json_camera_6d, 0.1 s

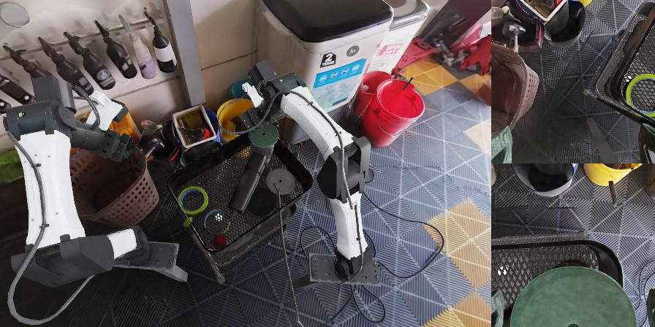R 45 -136 872, -19 20 96, 85 -46 26, 97. L -332 -53 689, 17 7 98, 92 36 -18, 83. Camera 861, 2 -48 -88
{"right": {"position": [0.045, -0.136, 0.872], "rotation": [-0.496, -0.865, 0.078, 0.847, -0.463, 0.260], "gripper": 0.097}, "left": {"position": [-0.332, -0.053, 0.689], "rotation": [0.366, -0.930, -0.001, 0.915, 0.361, -0.180], "gripper": 0.083}}

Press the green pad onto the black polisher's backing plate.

{"right": {"position": [0.059, -0.151, 0.858], "rotation": [-0.483, -0.872, 0.075, 0.855, -0.452, 0.256], "gripper": 0.098}, "left": {"position": [-0.332, -0.053, 0.689], "rotation": [0.365, -0.931, -0.001, 0.916, 0.359, -0.178], "gripper": 0.083}}
